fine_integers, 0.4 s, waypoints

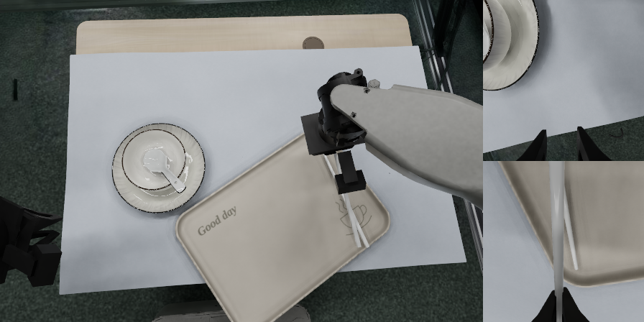R 572 -198 90, 6 -25 -97, -11 96 -26, 4. L 440 277 135, 16 -37 -91, -89 34 -29, 22. Camera 411 21 671, 22 -8 -97, -6 -100 7
57214,-19802,9018,-1865,30653,-4029,423,44018,27725,13539,16484,-25088,6226,2189

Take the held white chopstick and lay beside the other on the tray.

57149,-21446,6601,-4642,30320,-4274,0,42684,29654,13271,15231,-26522,6245,2251
